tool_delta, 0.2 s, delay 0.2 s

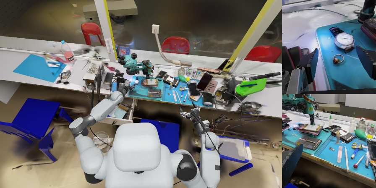R 309 993 542, -26 25 93, 96 -2 27, 100. L -103 1165 865, 34 50 79, 92 -1 -39, 57. Camera 1215, -1 84 54, 100 2 0

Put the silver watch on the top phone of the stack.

L505510507499501501501
